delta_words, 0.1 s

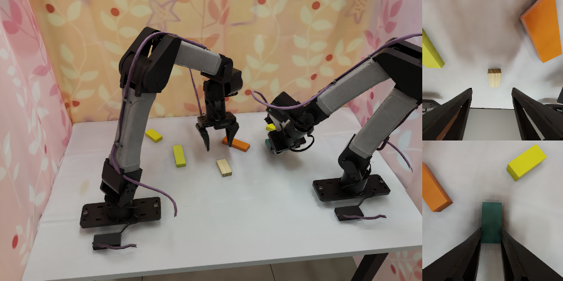R 212 712 810, -18 87 46, 92 -1 38, 29. L 24 661 766, 9 95 -29, 96 0 28, 63. Camera 731, 0 64 77, 100 0 0

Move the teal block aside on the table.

R right 1 down 1 tipaway 0 close 18 L right 7 down 11 near 7 tipnear 2 ccw 1 close 1
